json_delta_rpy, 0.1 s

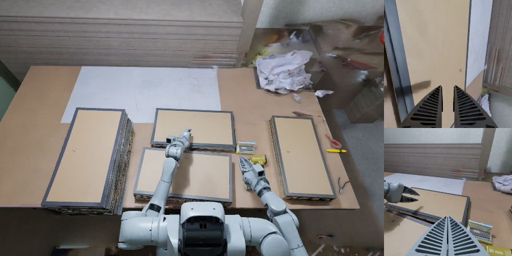R 399 -249 279, 87 26 -42, 28 -96 0, 0. L 651 33 130, 74 -25 -62, 64 -3 77, 24. Camera -92 50 1379, 53 -2 -85, 0 -100 3

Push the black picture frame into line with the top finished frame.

{"left": {"position": {"x": -6.3, "y": 0.2, "z": 11.8}, "rotation": {"roll": -1.0, "pitch": -2.7, "yaw": 0.1}, "grip": 0.45}}
